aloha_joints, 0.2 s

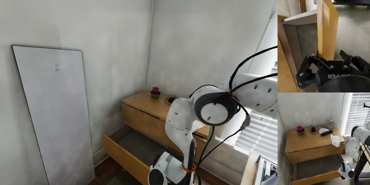R joints 26 79 1 -98 -76 148 87, 400 143 -319, 13 -48 -87, -21 84 -50, 88. Camera 167 599 497, 72 -60 -35, -62 -78 7
[0.456, 1.372, 0.015, -1.714, -1.325, 2.581, 1.510, 1.00]

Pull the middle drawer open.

[0.435, 1.237, 0.030, -1.852, -1.320, 2.591, 1.486, 1.00]
